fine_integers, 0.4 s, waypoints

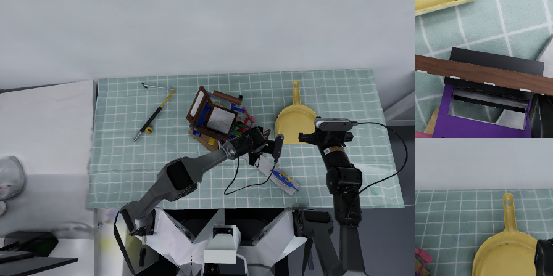R 289 -300 301, 87 1 -50, 1 -100 0, 0. L 265 -140 71, 13 -16 -98, -95 26 -16, 0. Camera 0 -11 1062, 30 6 -95, 1 -100 -6
28880,-30050,30098,-27128,-78,-15718,0,26469,-14000,7102,-18817,24870,-3178,0

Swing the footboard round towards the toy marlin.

28883,-30052,30115,-27128,-79,-15723,0,25469,-14949,7623,-18973,25020,-4111,0
